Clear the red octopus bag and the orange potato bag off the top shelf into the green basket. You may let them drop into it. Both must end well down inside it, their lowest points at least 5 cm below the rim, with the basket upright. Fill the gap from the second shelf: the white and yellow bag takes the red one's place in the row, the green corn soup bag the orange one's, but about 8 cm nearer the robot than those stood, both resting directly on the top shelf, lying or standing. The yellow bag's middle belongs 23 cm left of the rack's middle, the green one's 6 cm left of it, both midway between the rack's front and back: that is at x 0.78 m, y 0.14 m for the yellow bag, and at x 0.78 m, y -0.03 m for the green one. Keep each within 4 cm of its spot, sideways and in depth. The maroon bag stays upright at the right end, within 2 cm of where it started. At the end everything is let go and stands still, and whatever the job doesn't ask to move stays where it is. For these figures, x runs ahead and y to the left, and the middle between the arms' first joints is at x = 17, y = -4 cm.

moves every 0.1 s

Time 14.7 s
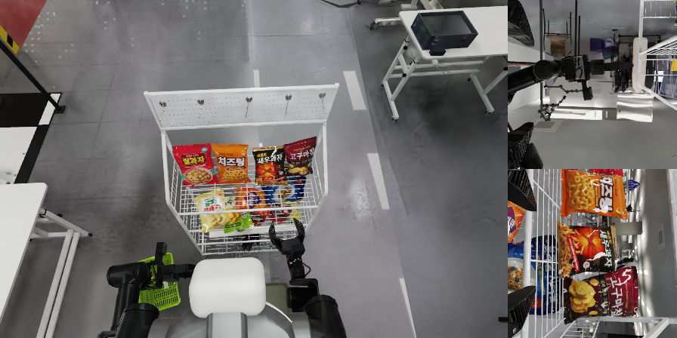C561 R533804354482508598598505518094e546764211 L457791293599493510492400502095e397761225

L496495512498493503500
L492490525496487507500
L486487532494483509500e486490488
L484485535494481510500e494494484
L483483538493479510500e498494478
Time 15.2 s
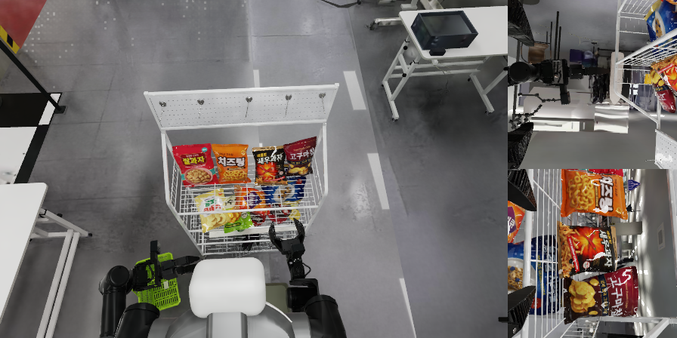C561 R533804354482508598598505518094e546764211 L456788303596504527502400507095e394758221

L481482540493478510500e492488472
L481482539492477510500e489484468
L483484534491479510500e492484468
L490488523493484508500
L492489523495486507500
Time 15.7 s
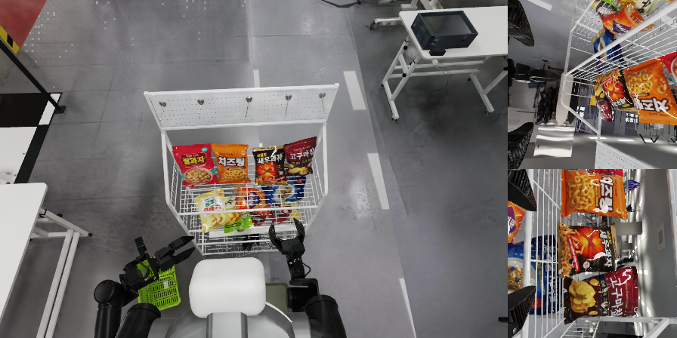C561 R533804354482508598598505518094e546764211 L447781321578524557514403522095e393754209

L492488525495486507500
L492487525495485507500
L493486525496485507500
L493486526496485507500
L494486526496486507500
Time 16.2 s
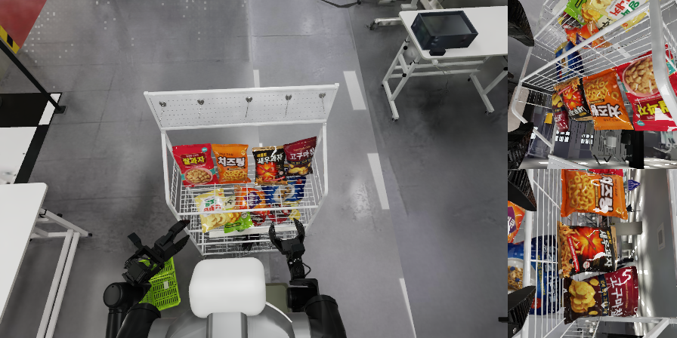C561 R533804354482508598598505518094e546764211 L441776335555541573519409537095e401756205

L495484527497486507500
L495485531496486507500e510513519
L497486533495487506500e506513529
L501489534495490505500
L503490536494492503500
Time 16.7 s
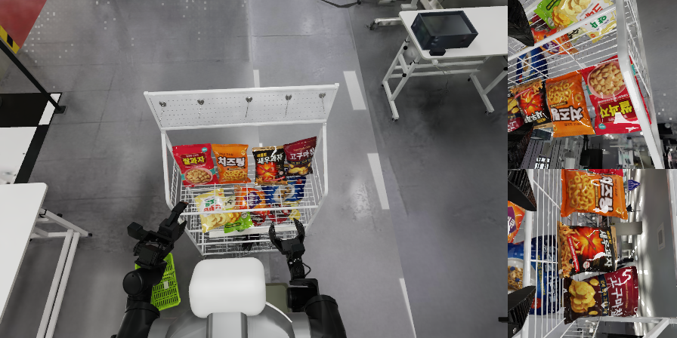C561 R533804354482508598598505518094e546764211 L437772351531555577519417552095e407763218

L503492531495494502500e502509542
L502493532496495501500e498505543
L501499534493495502500
L502497537493494502500
L504494538494494502500
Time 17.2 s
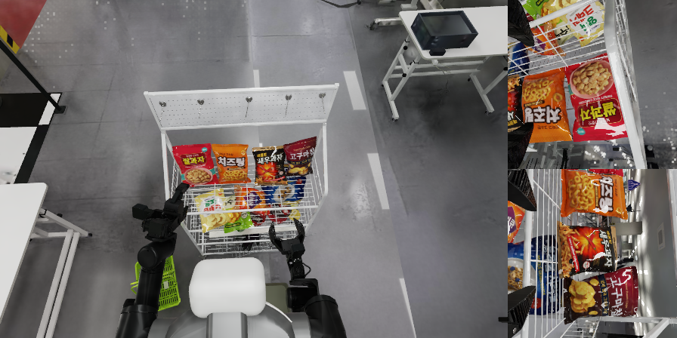C561 R533804354482508598598505518094e546764211 L436772368520566572514425564095e409766242

L504495538494494501500e501492552
L503495537494494501500e496487551
L501496536493495503500
L501496538493494503500
L502495538493494502500
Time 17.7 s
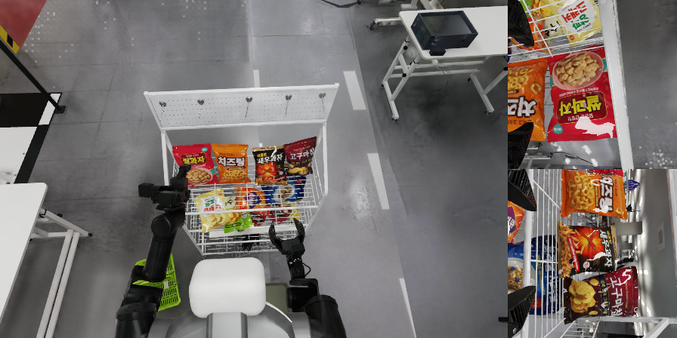C561 R533804354482508598598505518094e546764211 L435772386510576564508435576095e412760267

L503495537493494501500e504475547
L502495537494493501500e501471546
L500495533494495503500
L501496521496497502500
L502496518497497501500
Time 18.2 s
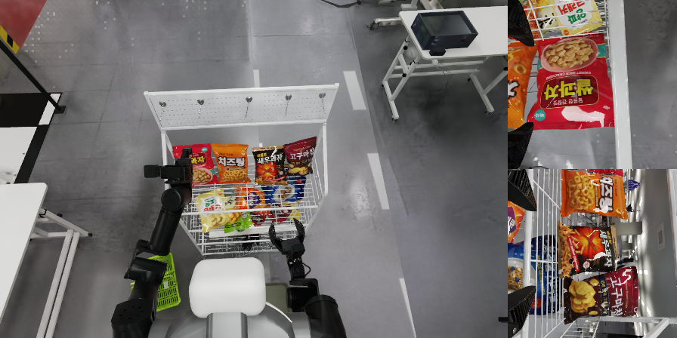C561 R533804354482508598598505518094e546764211 L434771401503583556502444583095e415749286

L502499517496497501500e500479521
L502497516497498501500e496478520
L499496514498498502500
L498498511498498501500
L502498508
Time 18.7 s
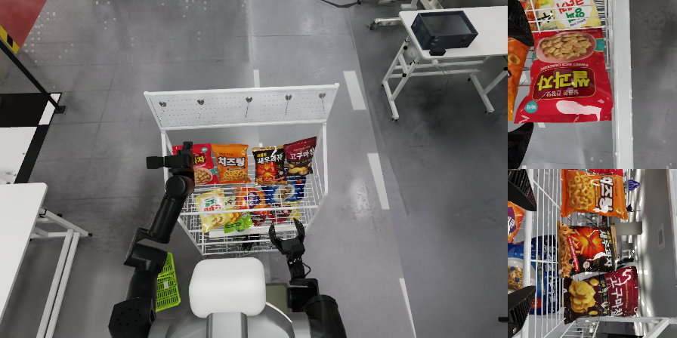C561 R533804354482508598598505518094e546764211 L434771407499586552499448586095e415741294

L502499505499499500500e493489507
L502500504e492487508
L498498507499499502500
L498499508
L501498507499499500500
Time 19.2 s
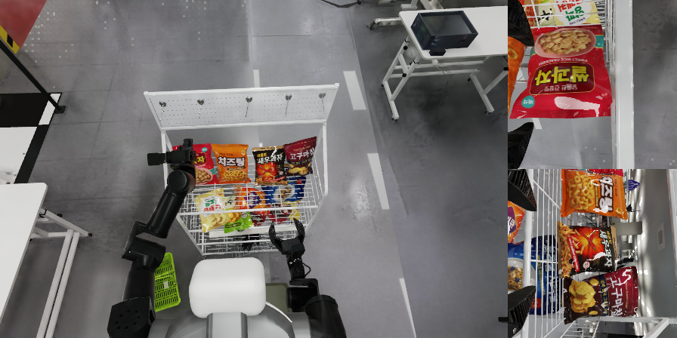C561 R533804354482508598598505518094e546764211 L434771410498587550497450587095e415736297

L502499503e498491505
L503499501e496494503
hold
hold
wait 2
L499510507
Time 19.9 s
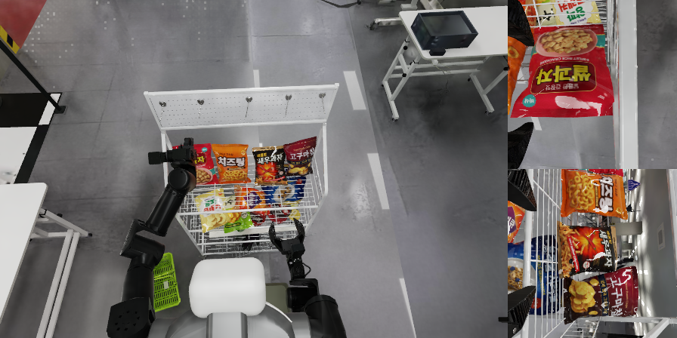C561 R533804354482508598598505518094e546764211 L434772411498587550497450587095e415734298

L499522513
L502529514
L503528514
L503526514
L503526514
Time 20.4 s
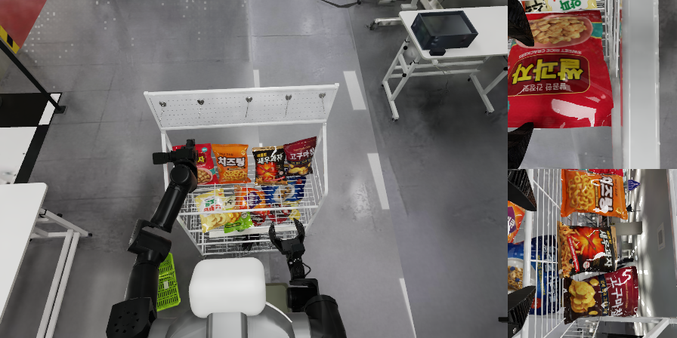C561 R533804354482508598598505518094e546764211 L433785419498587550497450587095e420732301

L504522507498500500500
L504518500e505491505
L505509486496501500500e492503498
L500504474494501501500
L500503470493500500500
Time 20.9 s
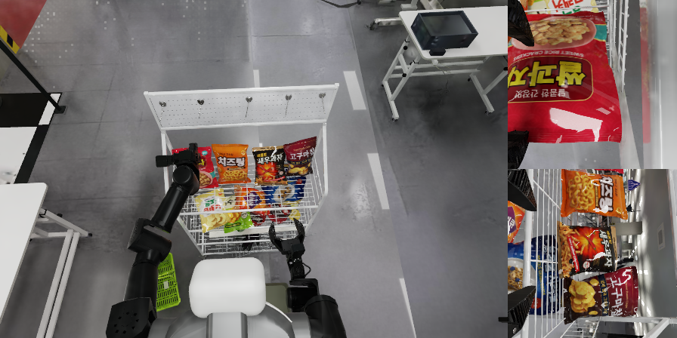C561 R533804354482508598598505518094e546764211 L435790414499590544496456590095e419732301

L501504467493500500500
L502502468494500501500
L502503468493500501500
L502503468493501500500
L501502469494501500500e481502494
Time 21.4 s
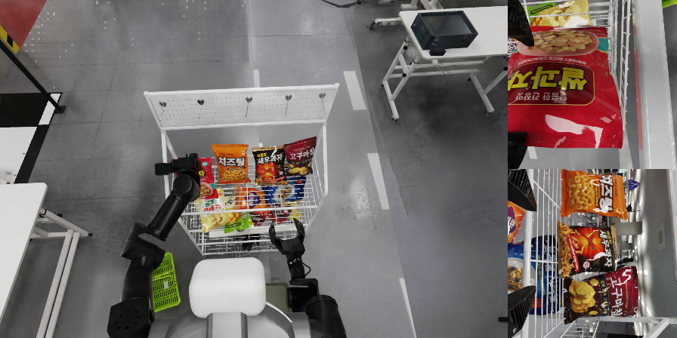C561 R533804354482508598598505518094e546764211 L437790398500594533496467594095e413737296

L500503476495500501494e483498497
L500501483496501501494
L502498491499500500474
L503499495500500500476
L504500494499500501460e494493503
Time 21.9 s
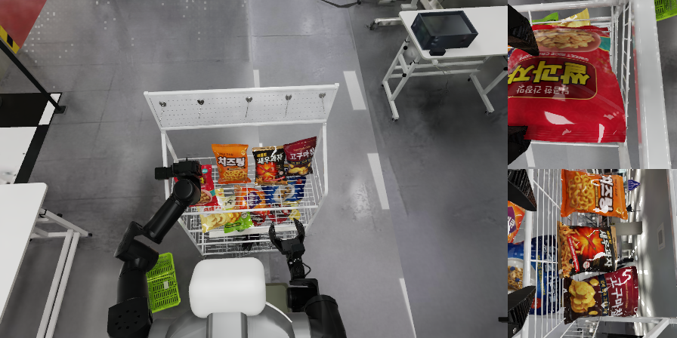C561 R533804354482508598598505518094e546764211 L439790392499596529496471596073e409736295

L503500494499500501468e492491504
L504500495500501501460
L504502494499501500460
L505500493499501500460
L505498492499500500460e493491503
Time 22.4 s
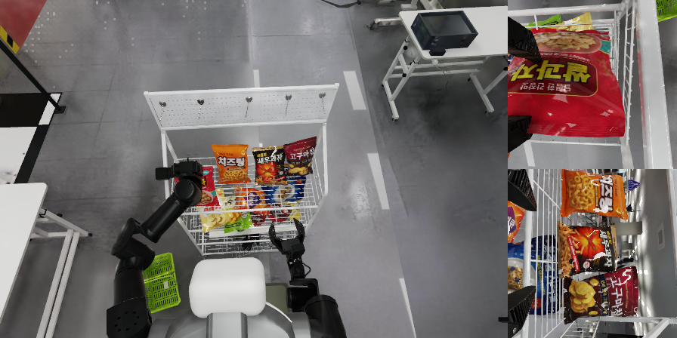C561 R533804354482508598598505518094e546764211 L440787390499595530496470595057e406733296

L505488489499500501460e489485505
L505478487499501501460
L505472489500501500460
L504469491500501501460
L503475493501500501467e491479507
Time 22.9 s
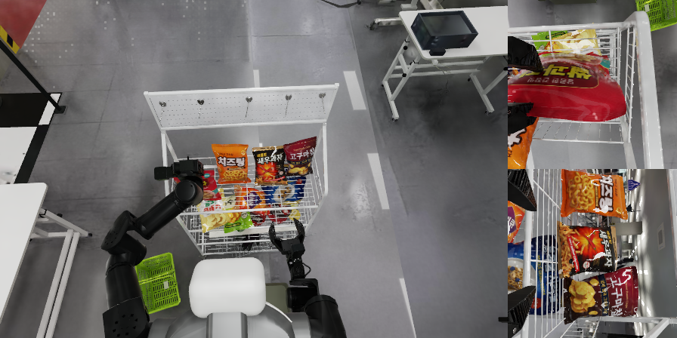C561 R533804354482508598598505518094e546764211 L443776384499596528496472596032e402726298

L502480497501500500469
L500491499500501500470
L500496500500500500470
hold
hold
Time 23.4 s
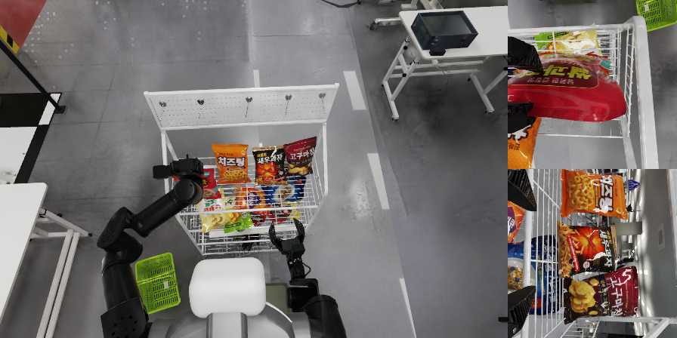C561 R533804354482508598598505518094e546764211 L443772383499596528496472596031e399723298

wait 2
L500500486507503500490
L500501471513505499490
L497506470510504499490
L497506470510504499490e470504477
L497503468514505499490e468503474
